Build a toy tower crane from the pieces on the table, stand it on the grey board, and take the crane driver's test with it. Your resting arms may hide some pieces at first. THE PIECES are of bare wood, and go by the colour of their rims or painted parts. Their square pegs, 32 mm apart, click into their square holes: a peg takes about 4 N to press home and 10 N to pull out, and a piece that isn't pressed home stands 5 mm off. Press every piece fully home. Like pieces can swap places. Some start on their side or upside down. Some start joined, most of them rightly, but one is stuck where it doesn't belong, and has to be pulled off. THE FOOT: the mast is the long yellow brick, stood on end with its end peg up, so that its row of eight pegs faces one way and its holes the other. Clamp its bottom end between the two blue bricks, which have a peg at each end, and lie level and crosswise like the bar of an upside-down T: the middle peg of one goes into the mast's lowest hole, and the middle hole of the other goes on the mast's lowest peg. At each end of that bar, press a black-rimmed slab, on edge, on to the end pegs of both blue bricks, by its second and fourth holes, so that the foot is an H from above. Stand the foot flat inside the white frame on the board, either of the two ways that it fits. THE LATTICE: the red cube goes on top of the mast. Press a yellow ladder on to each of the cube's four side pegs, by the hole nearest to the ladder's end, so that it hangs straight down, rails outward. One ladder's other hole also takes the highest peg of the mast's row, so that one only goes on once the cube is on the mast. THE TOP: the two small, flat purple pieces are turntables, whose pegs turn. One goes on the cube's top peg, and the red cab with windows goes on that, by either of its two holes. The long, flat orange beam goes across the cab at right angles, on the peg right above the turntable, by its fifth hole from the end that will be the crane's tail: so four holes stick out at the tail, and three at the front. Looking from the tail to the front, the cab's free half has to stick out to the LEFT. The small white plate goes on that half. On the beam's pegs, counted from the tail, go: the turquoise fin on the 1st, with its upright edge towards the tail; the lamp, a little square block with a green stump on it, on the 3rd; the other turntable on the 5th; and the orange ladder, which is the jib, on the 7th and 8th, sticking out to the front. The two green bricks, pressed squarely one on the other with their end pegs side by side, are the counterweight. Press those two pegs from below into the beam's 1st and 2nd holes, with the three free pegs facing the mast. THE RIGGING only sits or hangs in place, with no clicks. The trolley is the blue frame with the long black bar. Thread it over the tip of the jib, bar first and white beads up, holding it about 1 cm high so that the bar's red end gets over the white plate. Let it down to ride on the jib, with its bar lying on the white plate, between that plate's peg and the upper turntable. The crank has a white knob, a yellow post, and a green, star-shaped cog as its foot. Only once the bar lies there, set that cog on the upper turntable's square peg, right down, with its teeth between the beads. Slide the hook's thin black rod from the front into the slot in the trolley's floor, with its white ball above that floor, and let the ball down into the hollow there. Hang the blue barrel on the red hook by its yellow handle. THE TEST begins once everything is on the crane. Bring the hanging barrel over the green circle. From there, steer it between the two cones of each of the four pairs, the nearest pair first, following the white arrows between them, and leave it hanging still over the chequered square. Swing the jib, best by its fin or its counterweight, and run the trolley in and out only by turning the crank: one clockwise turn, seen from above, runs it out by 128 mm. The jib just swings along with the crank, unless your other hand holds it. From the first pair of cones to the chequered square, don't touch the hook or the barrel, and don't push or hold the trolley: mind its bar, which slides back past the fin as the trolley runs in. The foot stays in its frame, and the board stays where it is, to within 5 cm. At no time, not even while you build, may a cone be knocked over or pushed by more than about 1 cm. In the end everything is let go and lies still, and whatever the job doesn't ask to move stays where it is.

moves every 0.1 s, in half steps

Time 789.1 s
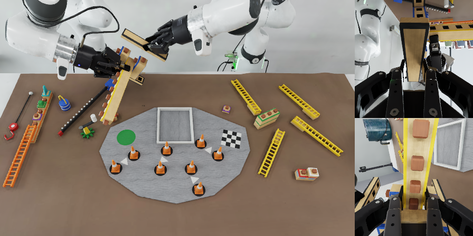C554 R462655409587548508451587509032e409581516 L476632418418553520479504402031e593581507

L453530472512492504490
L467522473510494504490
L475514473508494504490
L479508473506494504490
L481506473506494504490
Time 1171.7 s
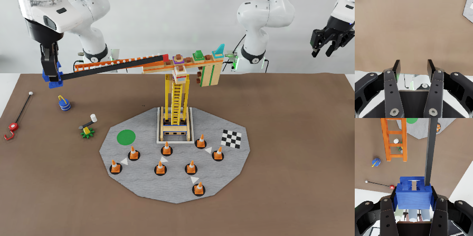C554 R420626374481598494525499403053e404583491 L631647430500600499401500490050e611586548

R497492536500508498490
R491488534498508498490
R487482532498508496490
R485478529496508496490
R483476527496508496490
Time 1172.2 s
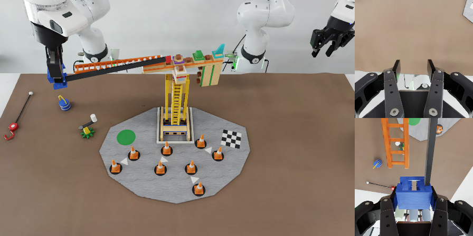C554 R421627375480598496525501403053e404582491 L631647430500600499401500490050e611586548

R483476527496508496490
R483476527496508496490
R483478527496506496490
R483480523
R485484517
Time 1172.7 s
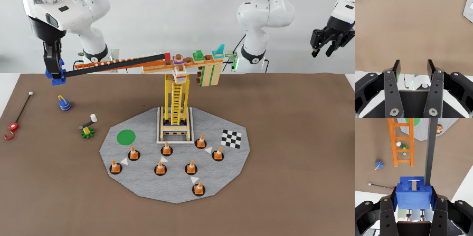C554 R420625378482598495522499402053e401582493 L631647430500600499401500490050e611586548

R490490510
R496496502
R498502496
R500504494
R500504492
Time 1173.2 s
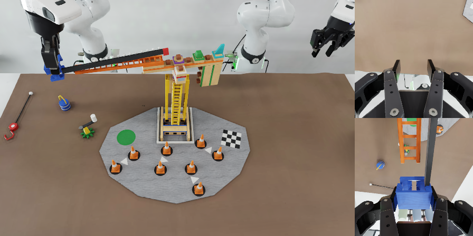C554 R419624380483598494522498402053e399581495 L631647430500600499401500490050e611586548

R500502492
R498500492
R500500492
R500500492
R500498492
R500498492
R500496492
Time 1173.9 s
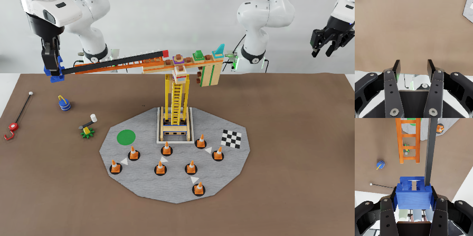C554 R419625379482598495521499402053e399582495 L631647430500600499401500490050e611586548

R502494494
R502496496
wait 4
R500502502
R502504502
R504512504
R506518504
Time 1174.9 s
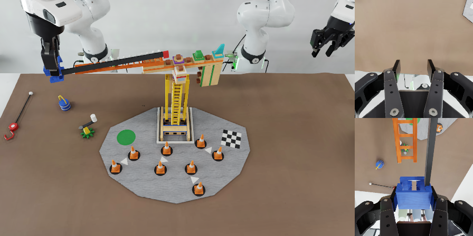C554 R419625379482598494521498402053e400582494 L631647430500600499401500490050e611586548

R508526506
R510530506
R510530508
R512526512
R511520514
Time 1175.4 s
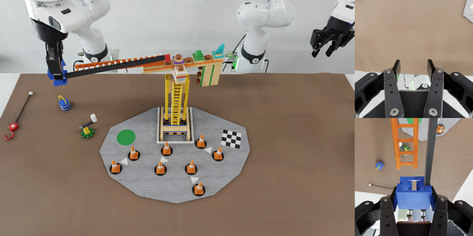C554 R421628379481598495522500403053e400582494 L631647430500600499401500490050e611586548

R511514518
R513510521
R515508521
R517506521
R519506521
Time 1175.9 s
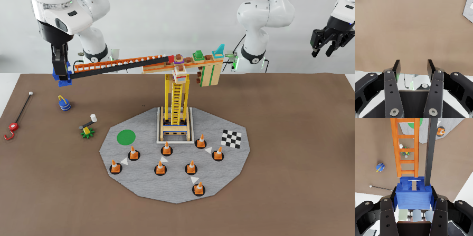C554 R423629380481598496522500402053e401582494 L631647430500600499401500490050e611586548

R519504521
R521504521
R521504523
R523504523
R519504521
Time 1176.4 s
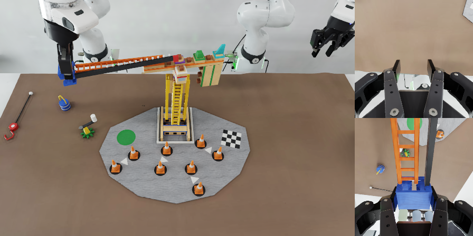C554 R427629380481598495522499402053e401582495 L631647430500600499401500490050e611586548

R517504521
R513506521
R511506520
R511506520
R509506520
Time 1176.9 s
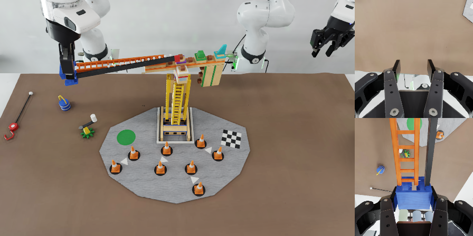C554 R427630381481598495522499402053e401582495 L631647430500600499401500490050e611586548

R509504518
R507502514
R504500510
R498498504
R496498498
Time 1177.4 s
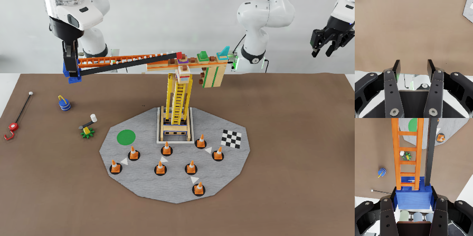C554 R429630384482598495522498402053e399581497 L631647430500600499401500490050e611586548

R496500496
R498500494
R498500494
R498500494
R498500494
R498500494
R500500494
R500500494
R500500494
R500500496
R500500496
R500500496
R500500496
R500498496
R500498496
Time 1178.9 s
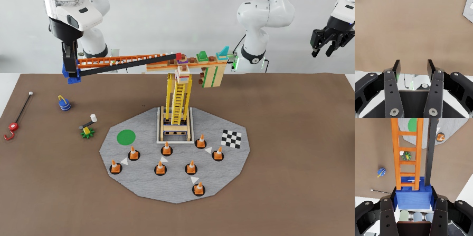C554 R429630383482598494522498402053e399581497 L631647430500600499401500490050e611586548

hold
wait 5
R498500502
R494500502
R492500502
R490500502
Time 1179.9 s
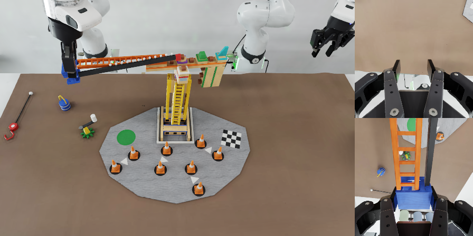C554 R428630383482598494521498402053e399581497 L631647430500600499401500490050e611586548

R488500500
R488500500
R488500500
R488500500
R488498500
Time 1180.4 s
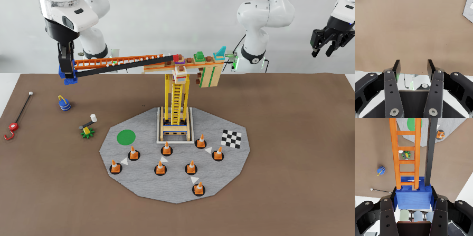C554 R426630382482598494521498402053e399581496 L631647430500600499401500490050e611586548

R488498500
R486498499
R484498499
R484498499
R486498499
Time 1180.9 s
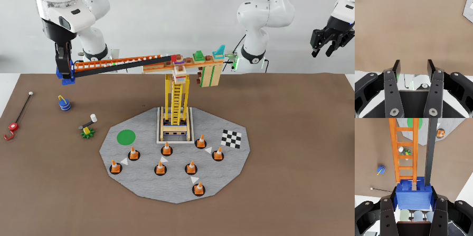C554 R425630382482598495521499402053e398581496 L631647430500600499401500490050e611586548

R488498500
R492498502
R494498502
R494498502
R494498502
R494498502
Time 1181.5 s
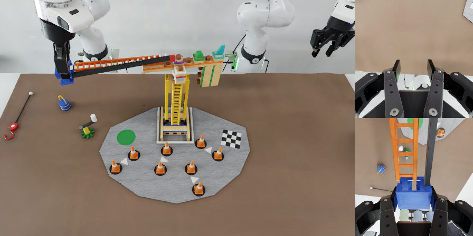C554 R424630382482598495521499402053e398581496 L631647430500600499401500490050e611586548

R496498502
hold
hold
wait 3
R500500504
R500500506498502500490
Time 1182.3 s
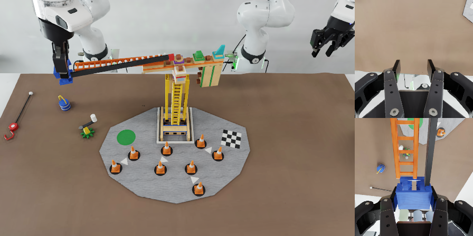C554 R423630382482598495522499402053e398581497 L631647430500600499401500490050e611586548

R502502508
R502502510
R504504512498504500490
R503506514
R503506516498508500490
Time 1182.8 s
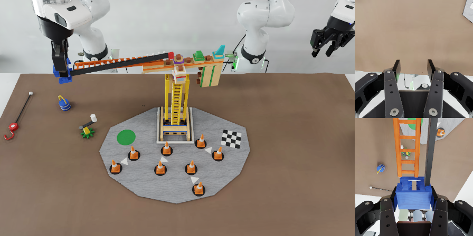C554 R423629382482598494522498402053e397581497 L631647430500600499401500490050e611586548

R503506514498508500490
R504506512498508500490
R504508510500506500490
R504508508
R504508508
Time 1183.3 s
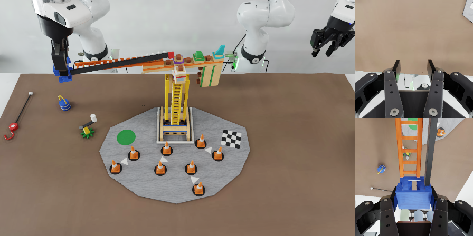C554 R423629383483598494520498402053e397581498 L631647430500600499401500490050e611586548

R504508508
R504506508
R502504506
hold
hold
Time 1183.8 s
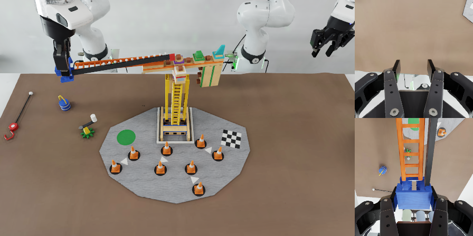C554 R423630384482598495518498402053e396581498 L631647430500600499401500490050e611586548

hold
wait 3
R502500498
R504500498
R508500500
R510502500
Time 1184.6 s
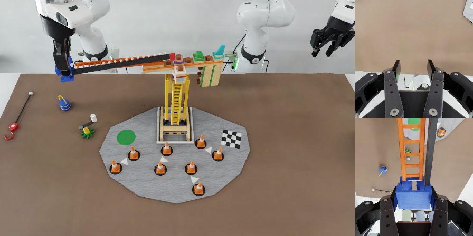C554 R424630384483598494518498402053e396581499 L631647430500600499401500490050e611586548

R514502501
R514502501
R516502501
R516502501
R514502501
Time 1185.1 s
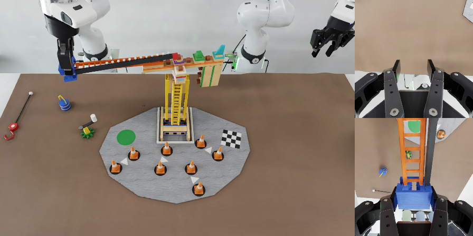C554 R426630385482598494518497402053e396581499 L631647430500600499401500490050e611586548

R512502500
R508502498
R506502498
R506502498
R506502498
R506502498
R504502498
R504502498
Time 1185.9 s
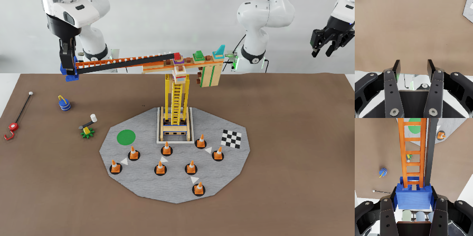C554 R427630385482598494519497402053e397581499 L631647430500600499401500490050e611586548

hold
hold
hold
hold
hold
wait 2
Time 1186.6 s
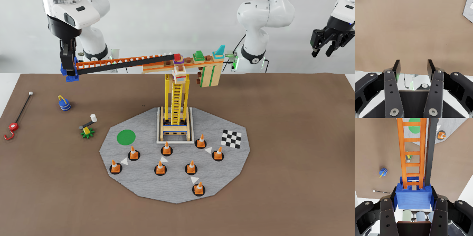C554 R427630385482598494518498402053e397581499 L631647430500600499401500490050e611586548

hold
R502496498
R502496498
R504496498
R506496500
R514498503
R518500505
R522500505498500500490
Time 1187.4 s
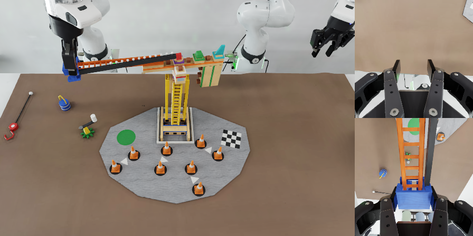C554 R429630385483598494519497402053e397581498 L631647430500600499401500490050e611586548

R524500507
R530500507
R536500507
R542500510
R546500510
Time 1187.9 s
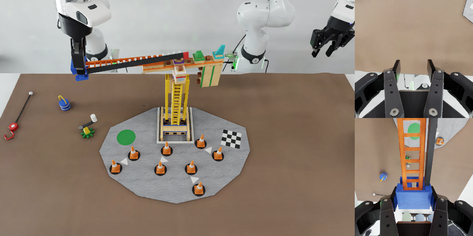C554 R434630386483598493519497402053e398581498 L631647430500600499401500490050e611586548

R546500510
R546500510
R546500510
R546498510
R546498510
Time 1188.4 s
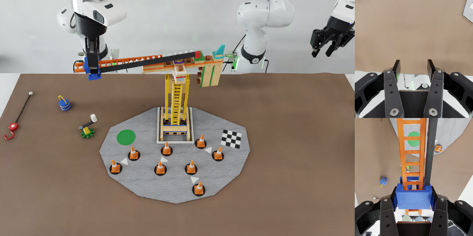C554 R443630388483598493519496402053e401581497 L631647430500600499401500490050e611586548

R544498512500502504490
R542498512
R538498513
R532498513502500506490
R526498511502500506490
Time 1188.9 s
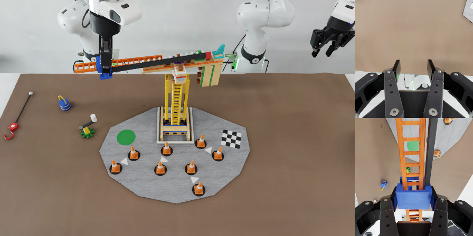C554 R451631389482598492519496402053e404581496 L631647430500600499401500490050e611586548

R518496511502500506490
R510496508
R504496506
R498496506
R498496506
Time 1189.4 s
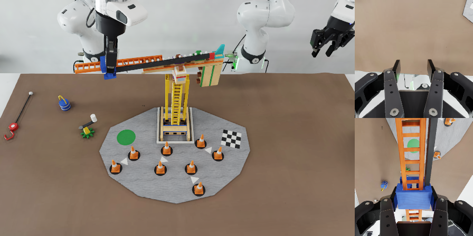C554 R453631389481598492519496402053e406582495 L631647430500600499401500490050e611586548

R496496508
R496496508
R498496506
R496498502
R496498500
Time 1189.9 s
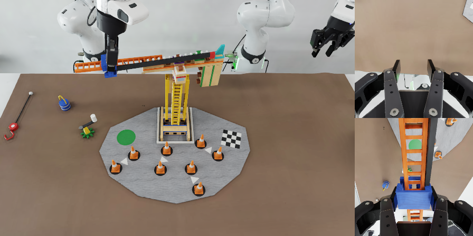C554 R454630390480598493519497402053e406582495 L631647430500600499401500490050e611586548

R494500498
R494500498
R496500498
hold
hold
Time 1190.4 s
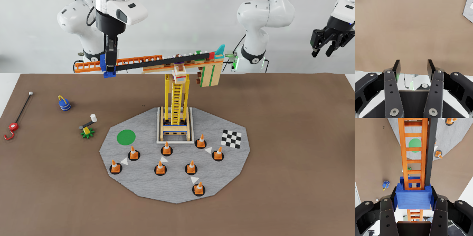C554 R453630390480598493519497402053e406582495 L631647430500600500401500490050e611586548

hold
R498500498498500504490
hold
R500502498498500506490
R500504498498500508490
R502506498500500508490
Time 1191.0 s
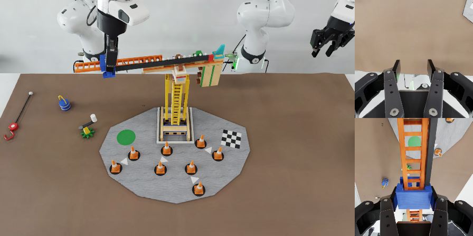C554 R453631390477597492519496402053e406582495 L631647430500600500401500490050e611586548

R502508498500500506490
R502506498
R502504498
R502504500498500502490
R500504500
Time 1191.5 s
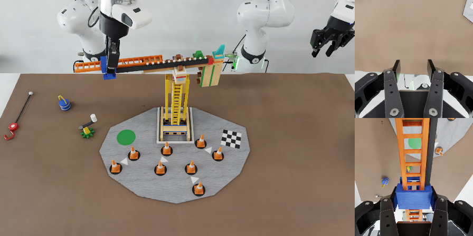C554 R453632390474596492519497402053e407582495 L631647430500600499401500490050e611586548

R502506500
R502508500498500502490
R500510500
R500512502
R500512502
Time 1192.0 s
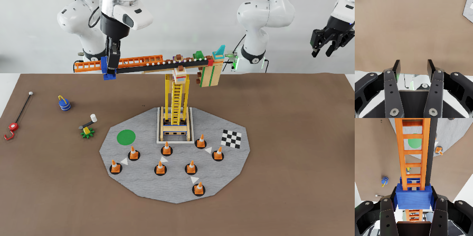C554 R453632390473596492519497402053e408582494 L631647430500600499401500490050e611586548

R500512502
R502510502
R502508500
R502508500
R502508500
R502508500
R502508500
R502506502
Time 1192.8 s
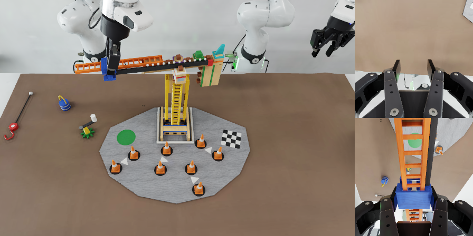C554 R453633389473596492520497402053e408582494 L631647430500600500401500490050e611586548

R502504502
R502502504
R502500504
R502498506
R502498504
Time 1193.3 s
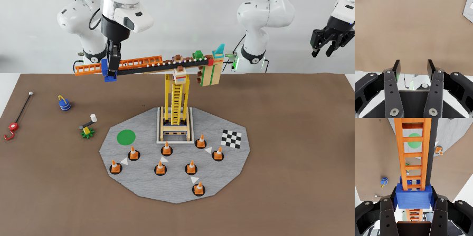C554 R453634390473596491519496402053e407582495 L631647430500600500401500490050e611586548

R500496504
R498496502
R498496502
hold
hold
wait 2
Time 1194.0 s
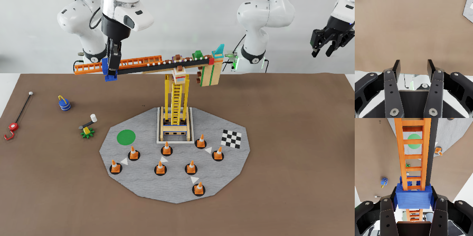C554 R453634390474596491519496402053e407582495 L631647430500600500401500490050e611586548

R498500500502500502534
R498500500502500502534
R498500500502500502534
R498500500502500502527
R498500500502500502515
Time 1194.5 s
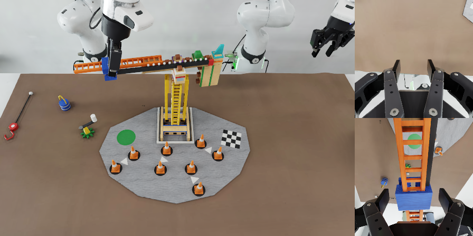C554 R453634390473596491519496402085e407582495 L631647430500600500401500490050e611586548

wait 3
R500498496
R500498496
R500498496
R500498496
R502498496
R502498496
R502498496
R500500496
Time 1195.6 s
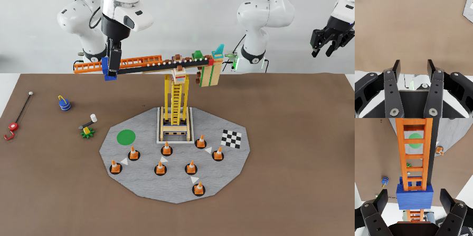C554 R453634390473596491519497402087e407582495 L631647430500600500401500490050e611586548

hold
hold
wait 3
R502494502
R502490502
R508474502
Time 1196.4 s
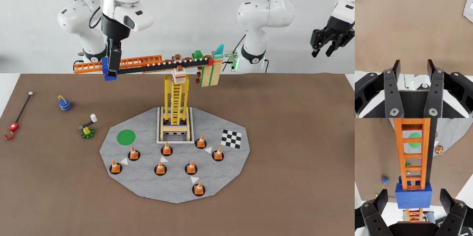C554 R453633390473596492519497402087e408582494 L631647430500600500401500490050e611586548

R512460504
R518436507500502498500
R522418509500504496500
R508416510498516490469
R492424512499528486469
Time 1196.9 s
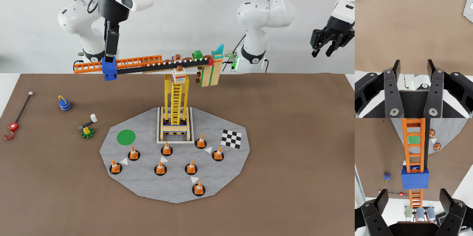C554 R453620391473596491516495401078e409582493 L631647430500600500401500490050e611586548

R457454514501550476470
R423480513503568470485
R393506514505584466500
R377518521505590462500
R373524531509594462500
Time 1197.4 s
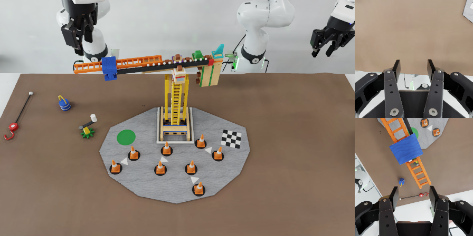C554 R436616391484599502471497404055e404582494 L631647430500600500401500490050e611586548

R376530539511594462500
R382540538515596467500
R391552532517596469500
R403576518523596471500
R414598505525594473500
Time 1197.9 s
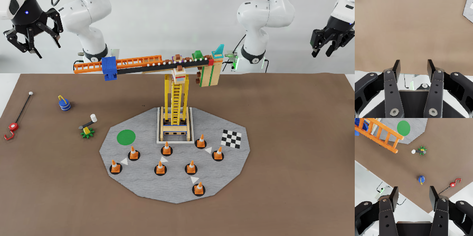C554 R410624394506599515422514439055e395581496 L631647430500600500401500490050e611586548

R422622487529594477500
R429640469533594481500
R432652455537594485500
R430658447540594490500
R432660443544592494500
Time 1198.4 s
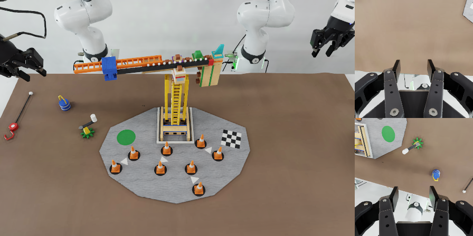C554 R394648390528592528405530495055e397584487 L631647430500600500401500490050e611586548

R434660441548590496500
R460658446550588498500
R484654451554584500500
R527652463556578502500
R561648472558574502500
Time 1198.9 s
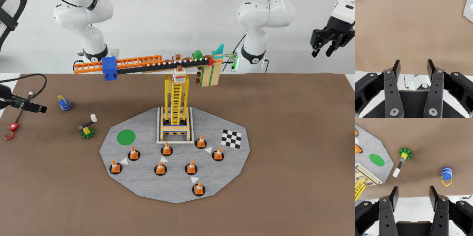C554 R389678383544581538417521552055e403595464 L631647430500600500401500490050e611586548

R585640483554566504500
R596632494550560502500
R584610503538548501500
R570590511526540499500
R548558510514530499500
